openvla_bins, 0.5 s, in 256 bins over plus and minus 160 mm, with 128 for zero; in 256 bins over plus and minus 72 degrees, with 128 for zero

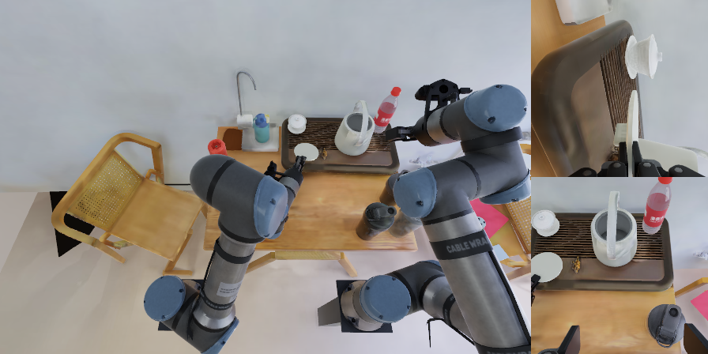R 382 -103 753, 3 3 100, 100 0 -3, 88. L 147 -69 1092, 39 -58 72, 12 -74 -66, 7. Camera 1039, -3 -49 -87

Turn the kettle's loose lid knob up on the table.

128 128 128 128 128 128 255 128 128 128 128 128 128 1
